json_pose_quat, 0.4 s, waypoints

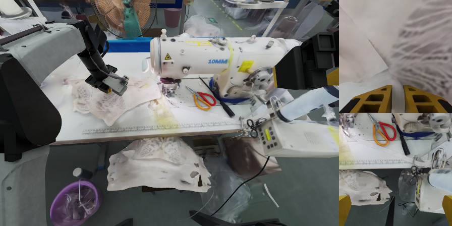R 269 -274 314, 49 0 -87, -2 -100 0, 94. L 522 187 53, 16 0 -99, -85 51 -14, 9. Camera 116 -9 459, 55 -9 -83, -9 -99 5
{"right": {"position": [0.269, -0.274, 0.314], "rotation": [0.000, 0.968, -0.008, 0.251], "gripper": 0.094}, "left": {"position": [0.522, 0.187, 0.053], "rotation": [0.070, -0.492, 0.866, -0.042], "gripper": 0.009}}

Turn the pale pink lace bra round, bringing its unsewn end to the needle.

{"left": {"position": [0.519, 0.183, 0.048], "rotation": [0.062, -0.495, 0.866, -0.040], "gripper": 0.004}}
